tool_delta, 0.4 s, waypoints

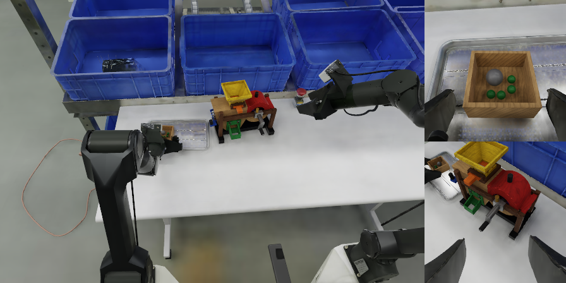R 264 482 526, -59 64 50, 65 0 76, 59. L -180 713 588, 5 51 86, 100 0 -5, 86. Camera 733, 0 78 63, 100 0 0

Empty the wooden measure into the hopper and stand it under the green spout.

R500501500501500499501 L502501501499501501501
